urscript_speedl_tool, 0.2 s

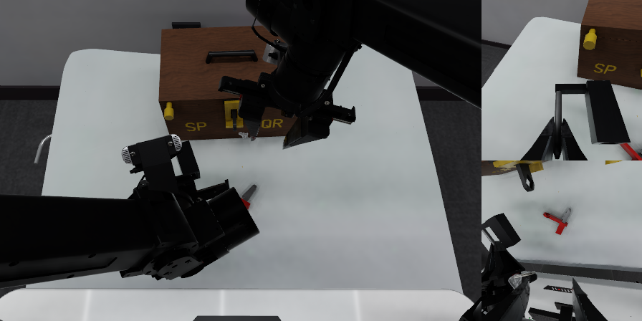R 39 489 262, -25 95 -16, 96 23 -14, 41. L -119 577 238, -30 60 74, 94 6 33, 7. Camera 691, 0 90 43, 100 0 0

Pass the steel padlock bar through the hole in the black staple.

speedl(in_tool([0.003, -0.030, 0.065, 0.00, -0.30, 0.25]), a=5) # right
rq_move(132) # right
speedl(in_tool([0.015, 0.090, -0.068, -0.50, 0.29, 0.44]), a=5) # left
rq_move(255) # left
